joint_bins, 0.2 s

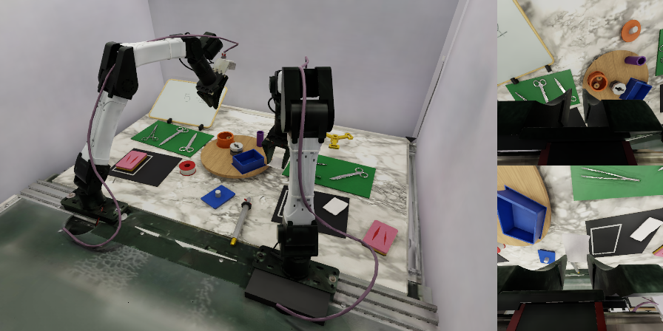R joints 23 103 82 -63 1 30, 291 -164 111, 9 2 -100, -12 -99 -3, 45. L joints -19 123 119 -55 0 0, 481 143 164, 48 -16 -86, -32 -95 0, 26. Camera -473 -370 673, 75 29 -59, 37 -93 0

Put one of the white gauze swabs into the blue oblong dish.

136 143 152 114 128 157 0 128 128 128 128 128 128 74
